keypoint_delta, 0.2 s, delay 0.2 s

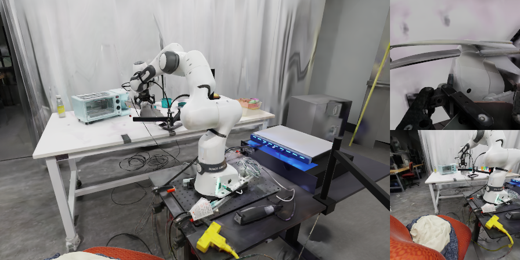R -351 418 1535, -2 93 37, 99 -4 16, 74. Camera 592, 0 36 93, 100 0 0

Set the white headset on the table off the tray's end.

R499519503539498507462501494
